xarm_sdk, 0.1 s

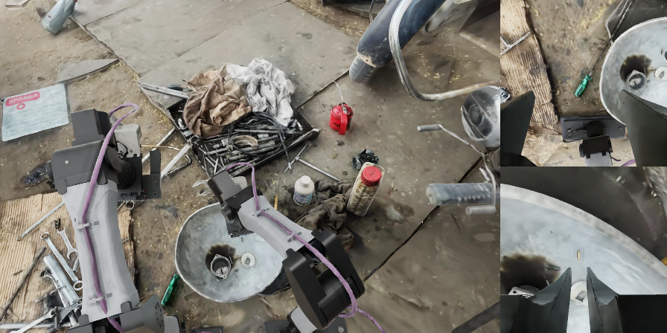R 267 -19 23, 33 3 -95, 9 -100 0, 15. L 282 201 253, 46 -2 -89, -3 -100 1, 87. Camera -87 -28 852, 57 -4 -82, -10 -99 -2
right.set_servo_cartesian([267.5, -19.3, 23.4, 179.8, -19.1, 5.5])
right.set_gripper_position(145)
left.set_servo_cartesian([282.3, 201.4, 253.3, 179.6, -27.7, -1.4])
left.set_gripper_position(850)

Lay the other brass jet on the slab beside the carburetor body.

right.set_servo_cartesian([267.5, -19.3, 20.7, 179.6, -19.1, 5.6])
right.set_gripper_position(140)
left.set_servo_cartesian([282.4, 201.5, 253.5, 179.6, -27.7, -1.4])
